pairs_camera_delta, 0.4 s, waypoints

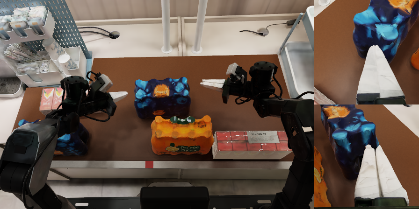R 169 -77 827, -87 -20 44, 40 -82 42, 0. L -119 -36 818, 73 -27 63, 60 70 -39, 0. Camera 908, -6 -47 -88

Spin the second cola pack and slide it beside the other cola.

R: position x=+1 y=-7 z=+1 rotation rx=-3.9 ry=+5.3 rz=+4.5 | L: position x=+15 y=-8 z=-4 rotation rx=+0.8 ry=+2.5 rz=+3.9 grip=+41
